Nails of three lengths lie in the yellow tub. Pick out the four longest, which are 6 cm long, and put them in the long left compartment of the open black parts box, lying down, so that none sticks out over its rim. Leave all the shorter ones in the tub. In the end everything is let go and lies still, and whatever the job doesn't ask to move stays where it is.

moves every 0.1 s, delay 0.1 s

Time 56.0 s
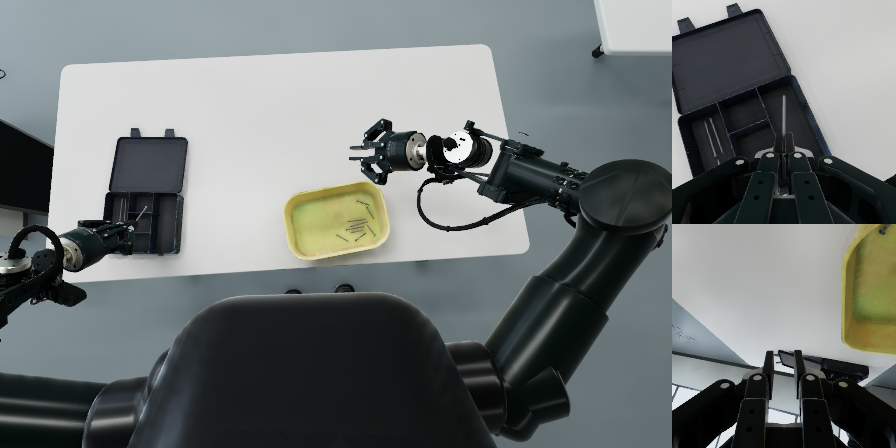C581 R516693318434571523510478597020e594608268 L394702282521586546408501540005e378591220

R524498518501503500500 L466514489499484496496
R514498511 L480510492499491498496
R512498509 L485510494499493498496
R513498510500501501500 L483511495500491496496
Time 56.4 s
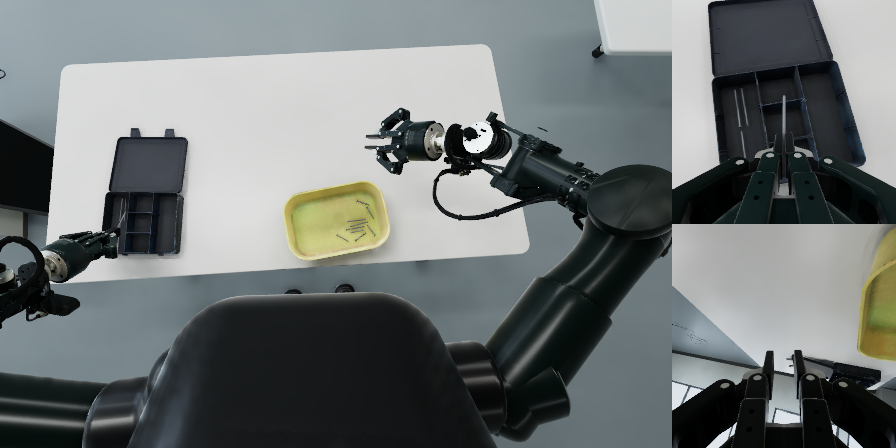C581 R524692325435571527514476596020e596608267 L381706278516585550402506521005e377593220

R515499512 L481511494500491497496
R508499506 L490508495499495499496
R506498506501501500500 L494508497499496499496
R506498506 L494509499500495498496
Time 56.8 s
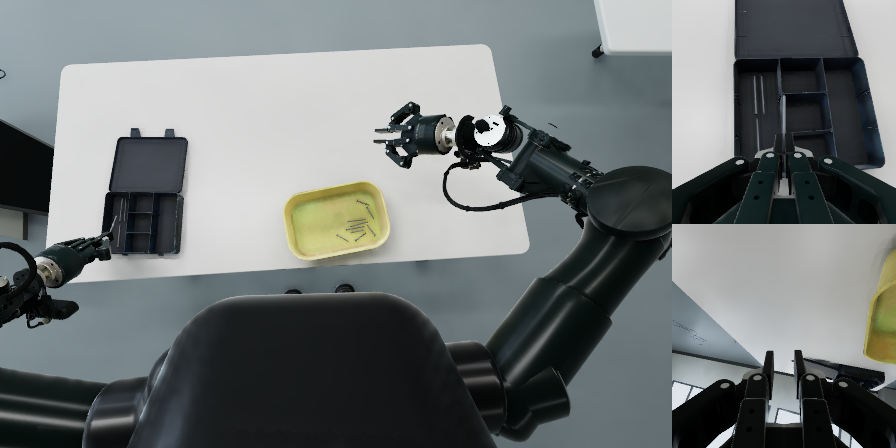C581 R530692328435571528515476596020e597609266 L375710277513585551401510509005e377596222

R507499506501501500500 L495509497500496499496
R505499505 L496508497500497499496
R504499505 L496507499500496499496
R504499504500501501500 L497507499500496499496
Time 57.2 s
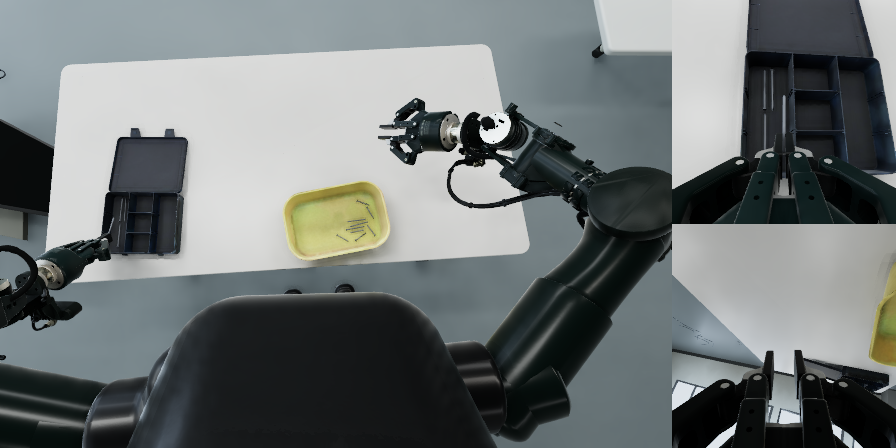C581 R532692330435570529516475595020e597609266 L372713276512584553401512503005e377598224

R503499504 L497506499500497499496
R503499503e497496502 L496506498499497499496
R501498503e497495502 L498504499
R499498502
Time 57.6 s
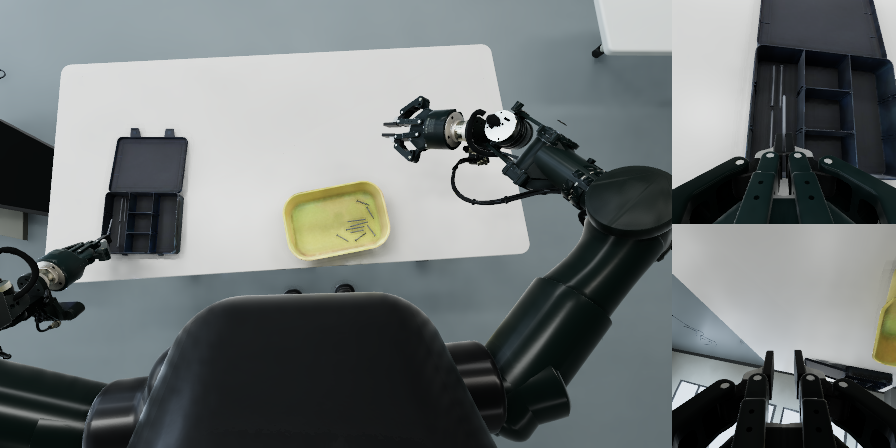C581 R534692332435570530518476595020e596609266 L371716276510584553401513498005e377600225

R498498501
R498499500
R498499500
hold
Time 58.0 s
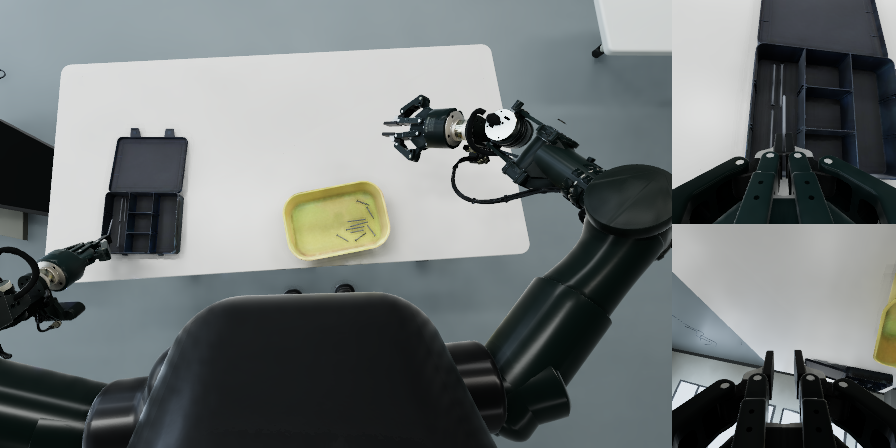C581 R534692332435570530517475595020e596608267 L371716276510584553401513498005e377601226

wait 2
L500515500
L500530499
L503526496
L503518495
